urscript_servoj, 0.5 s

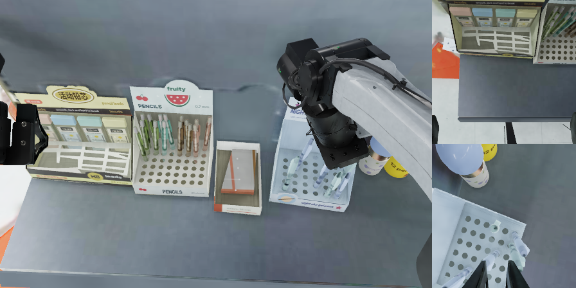R joints 19 108 95 -78 27 100, 356 -207 164, 13 -43 -89, -98 -18 -6, 17. L joints 12 76 98 -83 7 11, 276 287 324, 49 -2 -87, -1 -100 1, 98. Camera 10 16 706, 56 0 -83, 0 -100 0
servoj([0.3394, 1.8870, 1.6655, -1.3665, 0.4702, 1.7378]) # right
rq_move(210) # right
servoj([0.2133, 1.3332, 1.7126, -1.4554, 0.1198, 0.1855]) # left
rq_move(0) # left

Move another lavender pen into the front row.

servoj([0.3092, 1.9293, 1.7222, -1.3544, 0.3744, 1.6078]) # right
rq_move(211) # right
